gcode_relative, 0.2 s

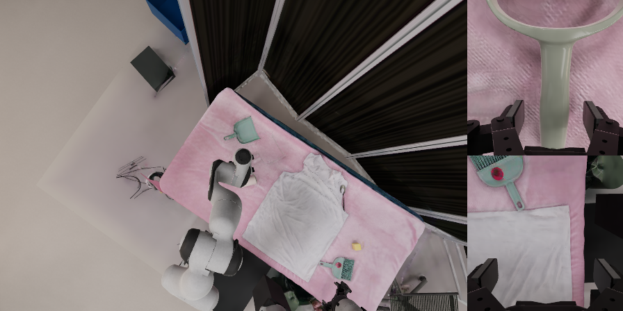R 324 -260 306, -3 -1 -100, -100 2 3, 85. L 578 397 33, 0 0 -100, -79 61 0, 53. Camera 486 376 1465, 7 5 -100, 59 -81 0

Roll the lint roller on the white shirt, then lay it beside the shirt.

T2 G91 G1 X0.0 Y0.0 Z0.0 A0.0 B0.0 C0.0 S49.1
